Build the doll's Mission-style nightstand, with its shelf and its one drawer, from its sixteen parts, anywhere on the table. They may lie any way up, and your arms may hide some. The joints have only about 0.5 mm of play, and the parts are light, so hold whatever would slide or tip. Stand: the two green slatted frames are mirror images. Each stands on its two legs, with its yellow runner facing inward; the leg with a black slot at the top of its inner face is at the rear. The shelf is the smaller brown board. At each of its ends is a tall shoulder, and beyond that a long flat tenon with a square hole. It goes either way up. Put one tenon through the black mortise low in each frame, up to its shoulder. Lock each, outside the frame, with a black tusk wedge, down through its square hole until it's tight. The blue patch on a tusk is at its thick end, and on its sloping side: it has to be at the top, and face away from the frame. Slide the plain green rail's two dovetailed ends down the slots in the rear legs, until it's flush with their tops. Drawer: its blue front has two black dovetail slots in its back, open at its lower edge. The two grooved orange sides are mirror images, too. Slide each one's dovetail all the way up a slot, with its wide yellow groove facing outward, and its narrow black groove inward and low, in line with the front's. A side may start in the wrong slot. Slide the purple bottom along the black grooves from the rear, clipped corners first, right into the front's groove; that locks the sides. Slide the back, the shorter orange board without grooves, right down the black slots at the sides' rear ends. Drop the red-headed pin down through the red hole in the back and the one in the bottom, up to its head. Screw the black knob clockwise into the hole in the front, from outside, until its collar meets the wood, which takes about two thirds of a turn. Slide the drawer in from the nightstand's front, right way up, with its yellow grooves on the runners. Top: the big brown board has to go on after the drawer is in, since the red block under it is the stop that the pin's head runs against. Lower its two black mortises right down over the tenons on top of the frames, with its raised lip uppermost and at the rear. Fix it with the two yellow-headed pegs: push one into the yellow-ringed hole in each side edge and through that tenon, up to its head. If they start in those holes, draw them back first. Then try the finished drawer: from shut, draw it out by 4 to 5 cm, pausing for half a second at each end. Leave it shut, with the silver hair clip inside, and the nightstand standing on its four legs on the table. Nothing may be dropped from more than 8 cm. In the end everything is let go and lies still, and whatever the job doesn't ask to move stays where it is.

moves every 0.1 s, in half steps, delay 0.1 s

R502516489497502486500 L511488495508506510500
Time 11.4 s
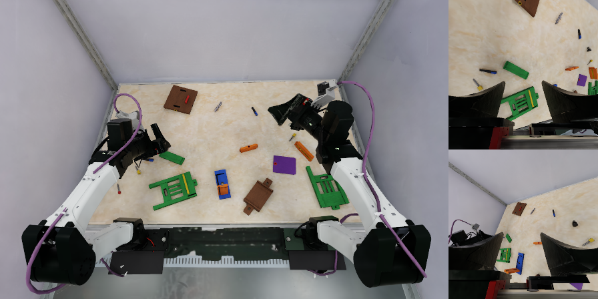C561 R544645368451516586571564528088 L438681355520568571593464508087

R506530477495504472500 L519476489514510522500
R508544467493506457500 L530464484520516531500
R509546458493506450500 L528454483526516537500
R513548458495508443500 L520454485527514539500
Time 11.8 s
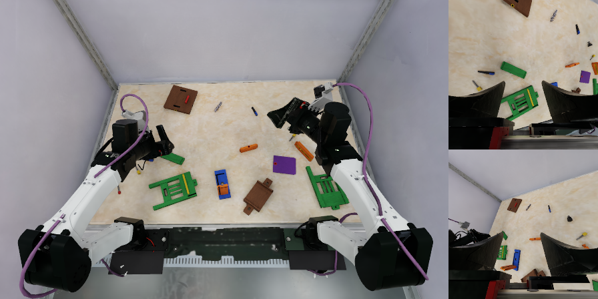C561 R544651364455526585579556525088 L443677353520564574596472498087

R520554460493510442500 L514458486527512542500
R523558462491510441500 L513460487527510542500
R526558462491510441500 L512458489527510542500
R526542472494508455500 L501468496520504531500
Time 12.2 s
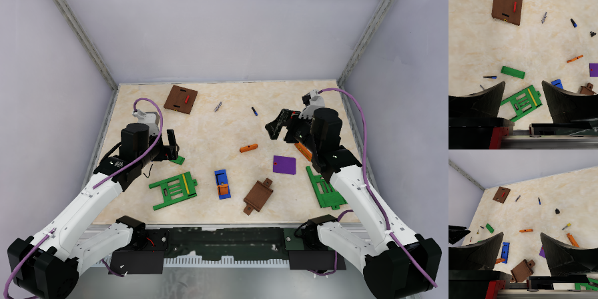C561 R545658358465540585591536521088 L449672350517558580599491486087

R525538473495508458500 L490478501513498521500
R524532478497508462500 L482484505509494511500
R518530476497508462500 L487486506507496507500
R516522480498506470500 L492486504507498504500
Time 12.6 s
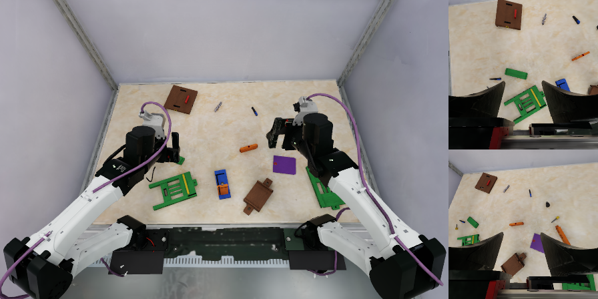C561 R546664354474548584596520518088 L448671349513556582599499485087

R518516483501506474500 L493486503505498503500
R519512486501506477500 L495488504
R516512487500504478500 L498488503
R512512486500502478500 L501492503
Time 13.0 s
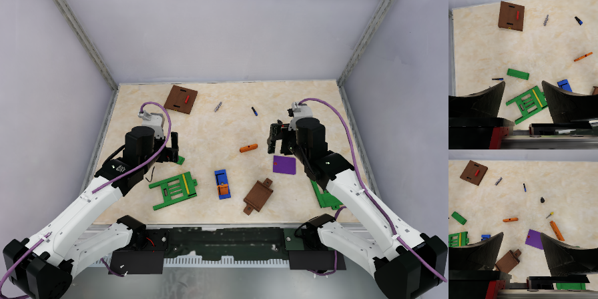C561 R548667353481552583598512515088 L447670350512555583599500486087

R512512486500504478500 L502492501
R512512486500502478500 L503492502
R509508489501502484500 L503492502
R511502495501502488500 L503494502
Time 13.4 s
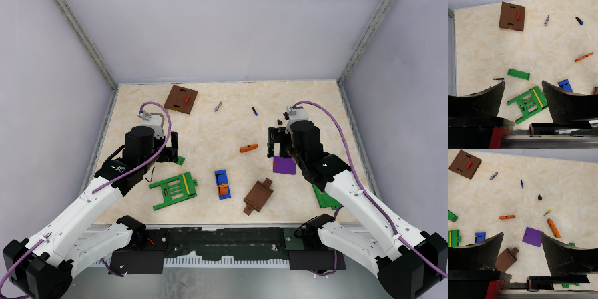C561 R548669351486554583599503515088 L447670350511555583599501486087

R509500497501502491500 L503494502
R507498497502500494500 L503494502
R504496498503500495500 L503494502
R501496498503498495500 L503494502
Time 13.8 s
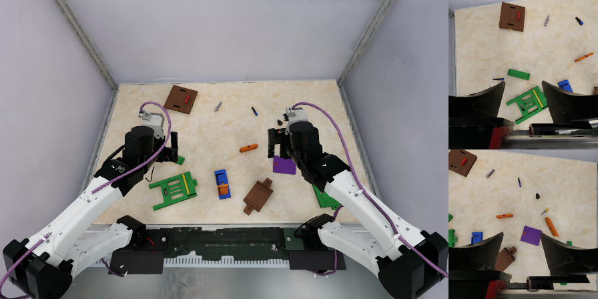C561 R549669350488555583599502513088 L447670350511555583599501486087

R501496498
R501496498
R501496498
hold
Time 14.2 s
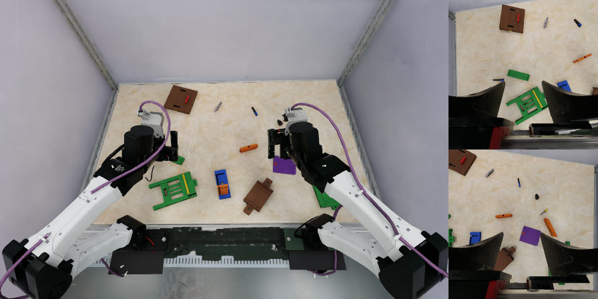C561 R549669350488554583599500514088 L447669350512554583599501486087

hold
hold
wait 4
R509498479487502498500 L491502477487500501500
R519496457475502498500 L484498456476500503500
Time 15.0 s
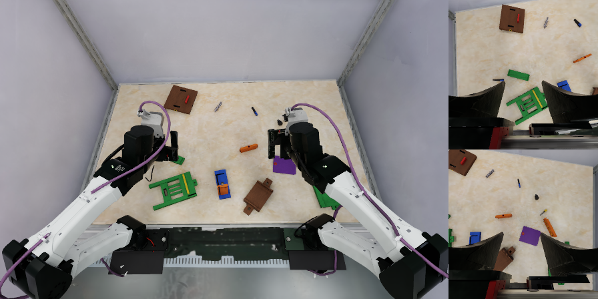C561 R550669350488554583599499514088 L447669350511554583599501486087

R526490436462502496500 L474496432462500506500
R528476425458502498500 L469498417453500505500
R528476415454502500500 L462506402446498505500
R532490406447502500500 L460516394441498506500
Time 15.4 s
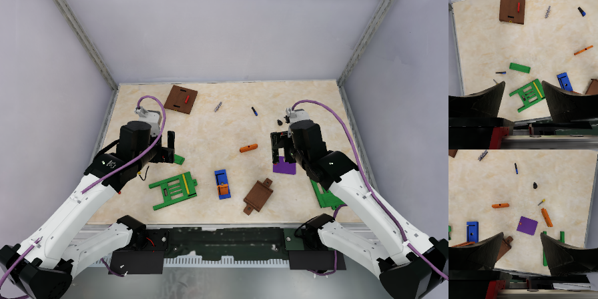C561 R553667343491566575599496515088 L445665344511564576599502484087

R524500425457502500500 L466524414453498505500
R522502428458504501500 L470526419453498505500
R516502433461502500500 L474526424456498504500
R515496438463504502500 L474514427459496504500
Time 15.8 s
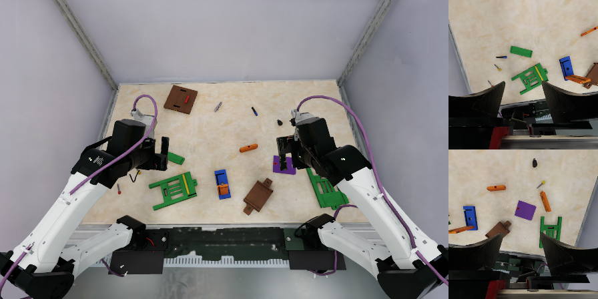C561 R557667333494579561599496515088 L441664334508578562599502484087

R511492455472504503500 L480510443470496502500
R509492458475504505500 L481512449473496501500
R507494464478504504500 L483512453473496501500
R505490467479504505500 L483508457476496500500
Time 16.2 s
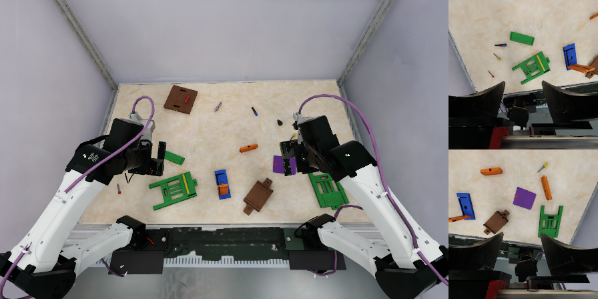C561 R560667326496586550599496515088 L438664326506585552599502484087

R503490471482504505500 L487506462478496500500
R503490473482504505500 L487508462480496501500
R502490475485504504500 L488508463480498501500
R504488476485504504500 L487506465480498501500
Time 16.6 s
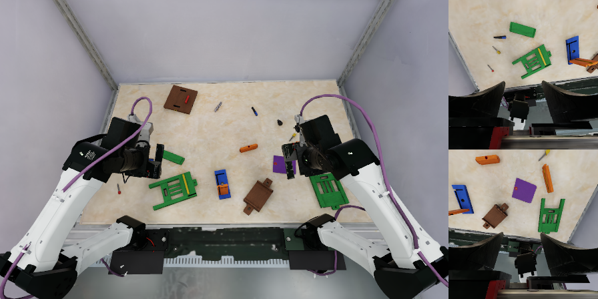C561 R561666322496589545599497515088 L437664323506588547599502484087

R502488479487504506500 L488506471483496501500
R498488484489504505500 L491506474486496500500
R497490491492502504500 L492508480488498499500
R494490494494502506500 L494508484491498499500
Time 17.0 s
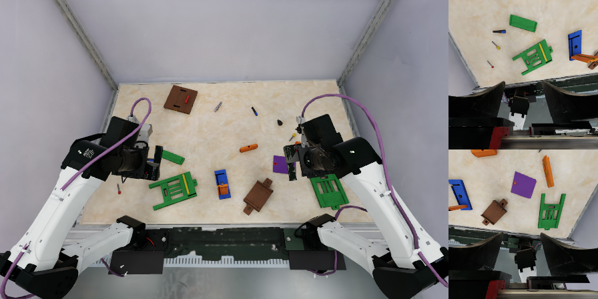C561 R562666320497591541599497514088 L436664321505590543599502484087

R495490497496502507500 L494506487491498499500
R494490498496502507500 L496506488491498499500
R496490499497502505500 L496506488494498498500
R497494498 L498504492
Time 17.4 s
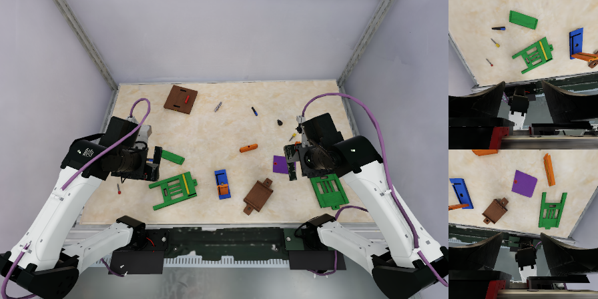C561 R561665320496592540599499514088 L436664320505592540599501486087

L499502494
hold
hold
hold
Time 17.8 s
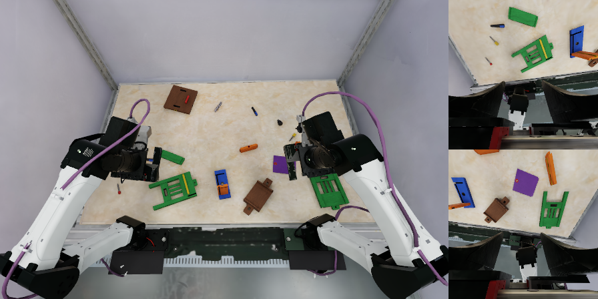C561 R561665319495592538599499514088 L436665319505592539599500486087

hold
hold
hold
hold
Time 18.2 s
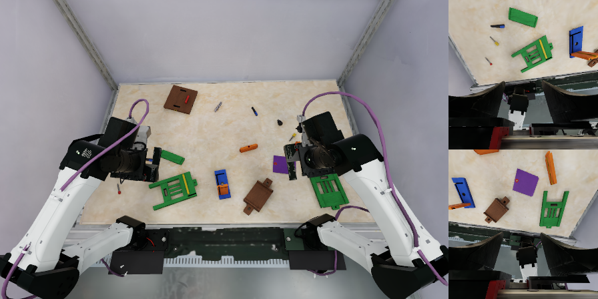C561 R561665319495592538599500514088 L436664319506592540599500486087

hold
R489494495500510500500
R477488487497520501500
R461504486492532502500
R454524486487542501500
R455550489483552501500
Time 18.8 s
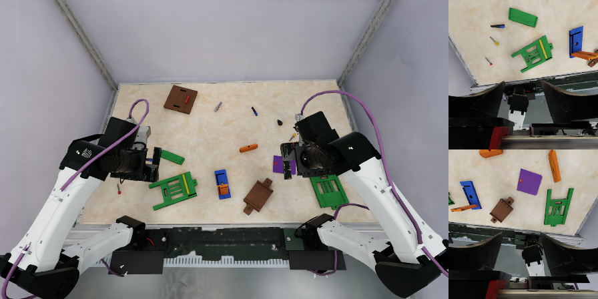C561 R556664318495593537600503507088 L436664319506592540599500486087

R456564490484556499500
R455578492486558500500
R454586493487558498500
R451588501490558501500
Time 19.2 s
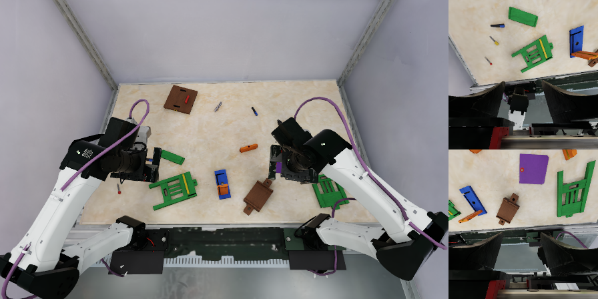C561 R547673315502596526598503481088 L436665319505592539599500486087

R449588504492556502500
R462568506496544499500
R465570505497540501500
R463574504497538501500
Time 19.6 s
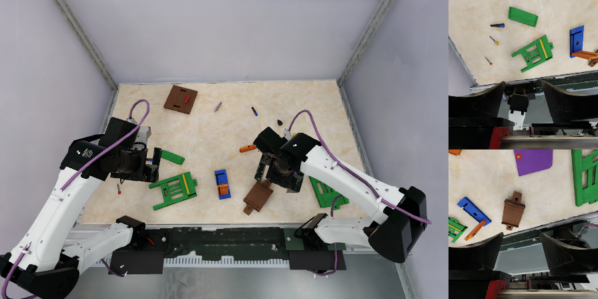C561 R540682316507598520592502461088 L436665319505592539599500486087

R469574499496532499500
R473574497494528498500
R478564497496524499500
R480560494496522499500
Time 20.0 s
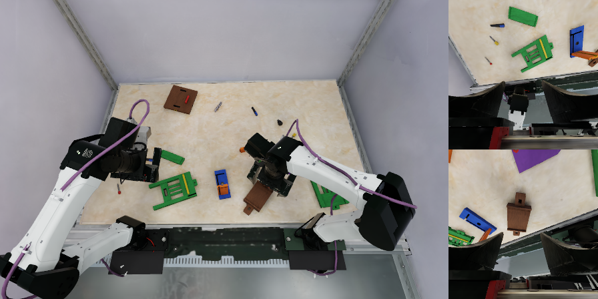C561 R535691317509598517585501447088 L436665319505592539599500486087

R483556489494518498500
R492542487494510498500
R497538486496506499500
R502534487
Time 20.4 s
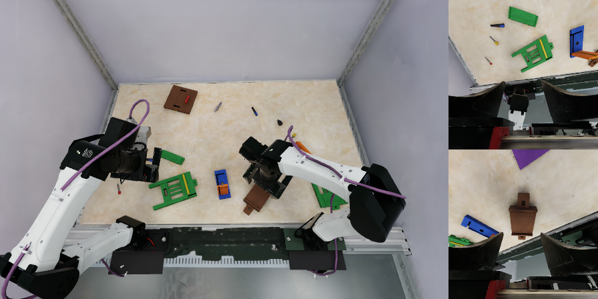C561 R532697318509598515580502440088 L436665319505592539599500486087

R504538483495502497500
R504538483493502496500
R505538482494502494500
R505538482494502494500
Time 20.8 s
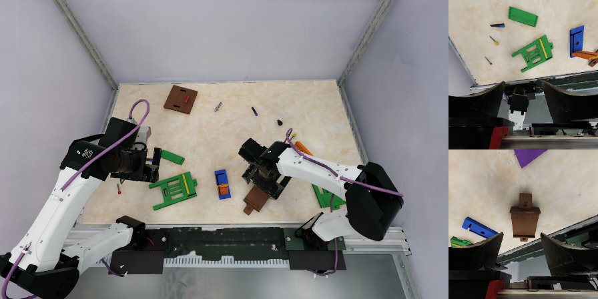C561 R531700318509599515578503438088 L436665319505592539599500486087

R508534481494500494500
R509528482494500494500
R511522481494498494500
R512520479494498494500
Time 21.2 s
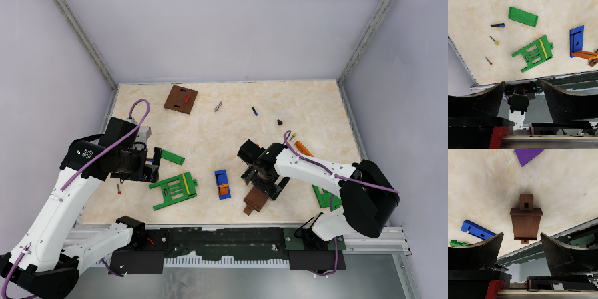C561 R530702318509599515577503437088 L436665319505592539599500486087

R514520478494498494500
R514518478494496494500
R513516480494496494500
R505508489
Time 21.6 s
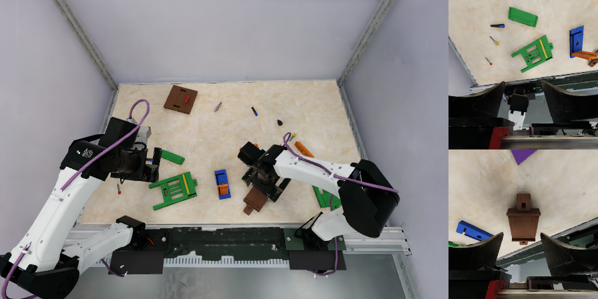C561 R532704316510599513578500437088 L436665319505592539599500486087

R503504495
R502502497
hold
hold
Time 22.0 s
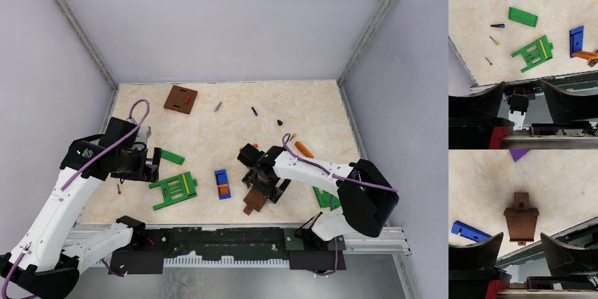C561 R532705316511599513578499437088 L436665319505592539599500486087

hold
R503510499
R502520501
R502526501
R497520505
R494514508
R493512510504500505500
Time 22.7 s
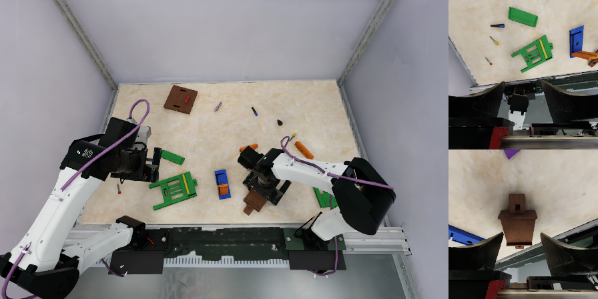C561 R533708315512599511578497437088 L436665319505592539599500486087

R494516508
R496518509
R496516509
R495510511
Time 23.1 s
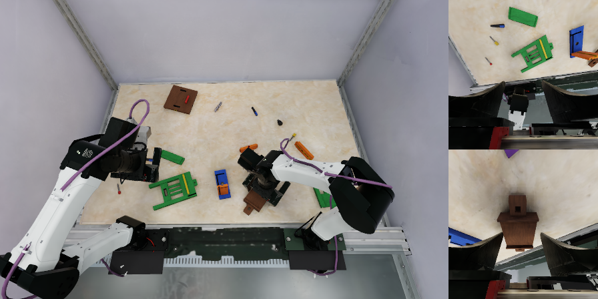C561 R532711315512599512578498437088 L436665319505592539599500486087

R496504509
R496502509
R497500508
R498500506
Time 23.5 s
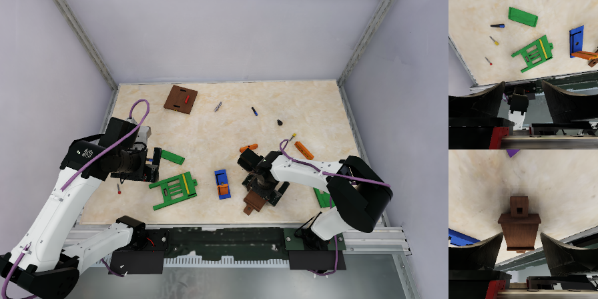C561 R532711315511599512578499437088 L436665319505592539599500486087

R498500506
R499500504
hold
hold
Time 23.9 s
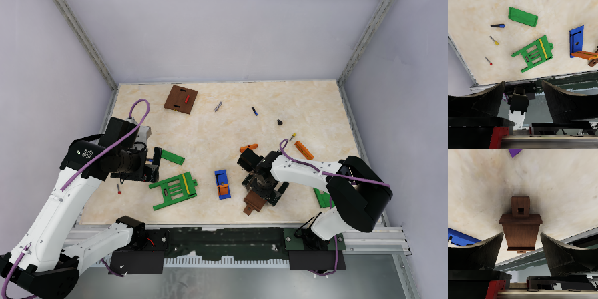C561 R532711316510599513578500438088 L436665319505592539599500486087

hold
hold
R502500501500500500472
R502500501500500500472
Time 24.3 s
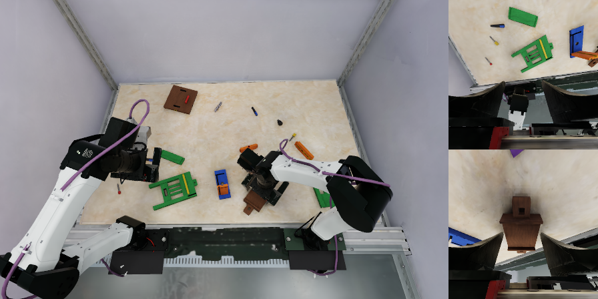C561 R532711316510599513579500438081 L436665319505592539599500486087

R500500500500500500480
R500500500500500500489
R500500500500500500489
R500500500500500500489
R501482498
R501464498
R499448497
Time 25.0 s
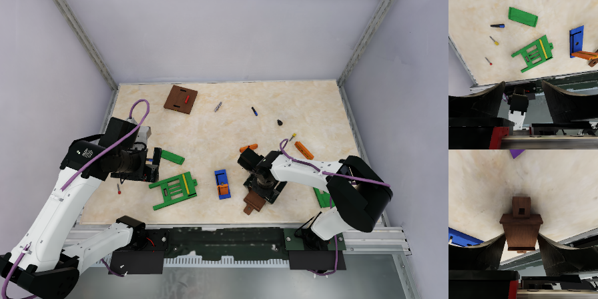C561 R532711316511599512579499438072 L436665319505592539599500486087

R497432501
R492438504
R495454504
R499470502
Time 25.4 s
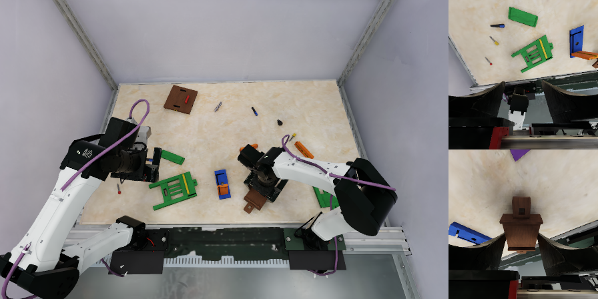C561 R532706316510599513579500438072 L436665319505592539599500486087

R499478502
R495478504
R494478506
R493480507
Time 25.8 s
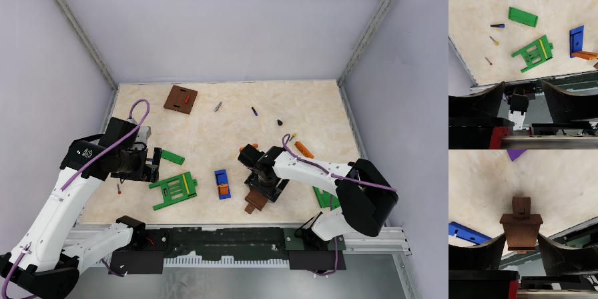C561 R532705315511599512579498438072 L436665319505592539599500486087

R494484506
R498492503
hold
hold
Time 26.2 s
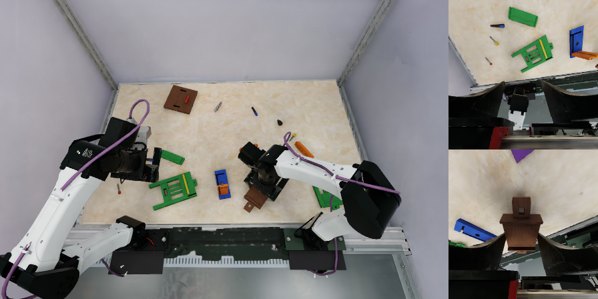C561 R532703316510599513579500438072 L436665319505592539599500486087

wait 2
R504482505
R509464508500498500490
R525446524500494500490
R543438536501488498490
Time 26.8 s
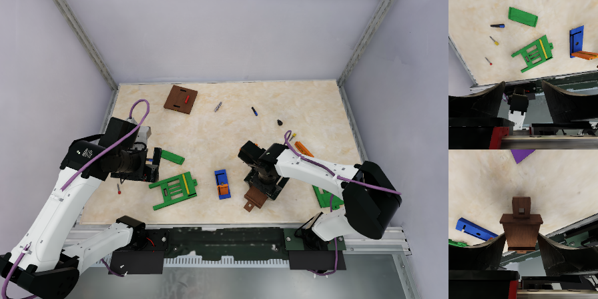C561 R532699318509599514578501438072 L436665319505592539599500486087

R564448545499480497490
R573462546497474493490
R560478533496472495490
R556484535496470495490
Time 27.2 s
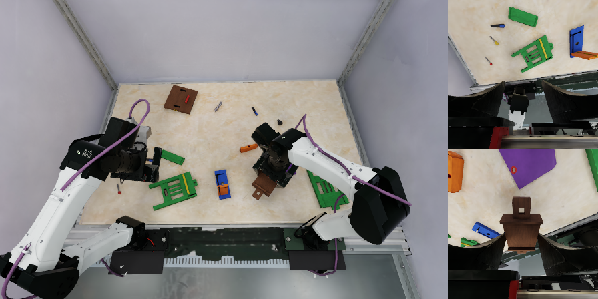C561 R542691326509598515579501439072 L436665319505592539599500486087

R557486541498468496490
R548488540498472499490
R553492547499472497490
R556498550497468498490
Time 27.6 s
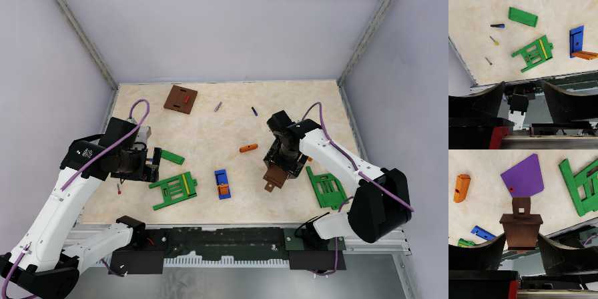C561 R550689332509598515583501445072 L436665319505592539599500486087

R545502544497470498490
R549504552497470498490
R553506557498470499490
R544506553500472500490
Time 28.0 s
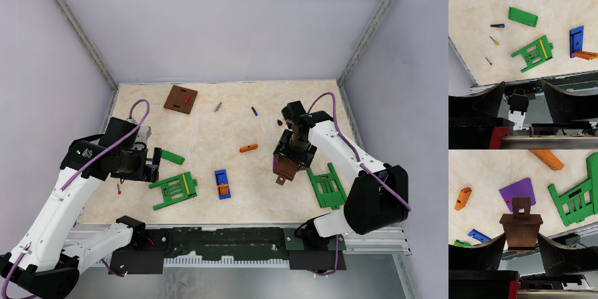C561 R559687339508599514589500454072 L436665319505592539599500486087

R550510558501472498490
R553510562503470499490
R545510559503472499490
R549512567504472501490
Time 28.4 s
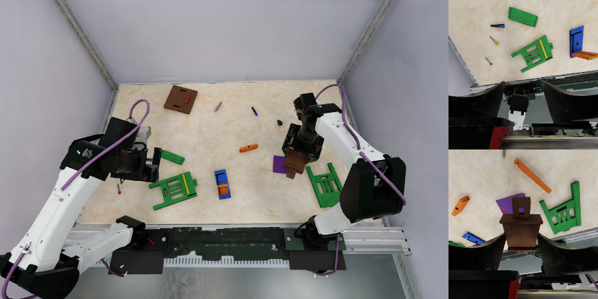C561 R566687344507599513592499460072 L436665319505592539599500486087

R555514568503470499490
R547514563503474499490
R551518568504472501490
R554522567504472501490
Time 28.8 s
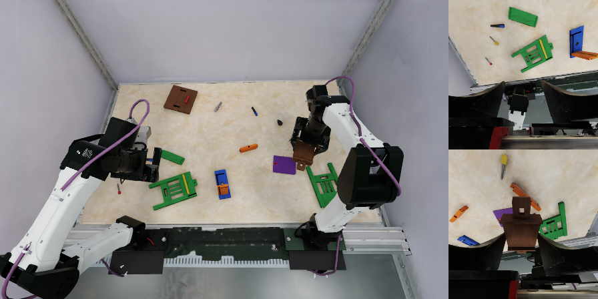C561 R575688352507599513594498467072 L436665319505592539599500486087

R548520561504474501490
R551524568504474501490
R555526568504472501490
R547524563504476501490
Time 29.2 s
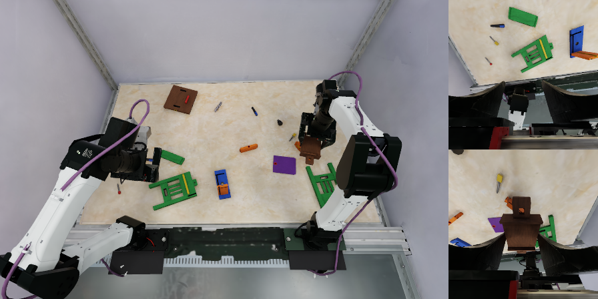C561 R583690359505599514597498475072 L436665319505592539599500486087

R553530564504474501490
R556534564504474501490
R546530560504476501490
R551538561504476501490
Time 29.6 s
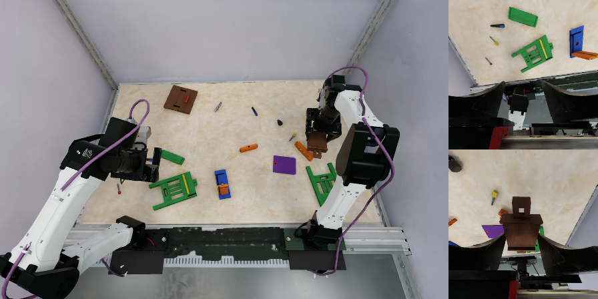C561 R593693368504599514599498484072 L436665319505592539599500486087

R548544558504476501490
R544542556504478501490
R539546550504480501490
R530546542504482501490
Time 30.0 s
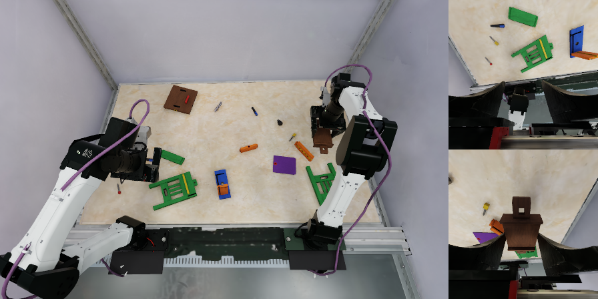C561 R599697373503599514600498490072 L436665319505592539599500486087

R524542540506484502490
R520538538506486502490
R515530534506488502490
R512530529506490502490
